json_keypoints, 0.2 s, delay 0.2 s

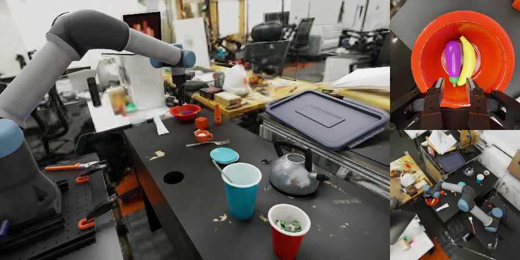R 693 428 90, -1 0 -100, -68 -73 1, 33. Camera 206 -642 462, 42 80 -43, 87 -49 -9
{"arm": {"points": [693.9, 428.3, 209.6, 711.2, 447.3, 89.4, 675.1, 408.9, 89.7]}}

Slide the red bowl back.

{"arm": {"points": [693.6, 427.8, 211.1, 711.2, 447.0, 91.0, 675.1, 408.6, 91.2]}}
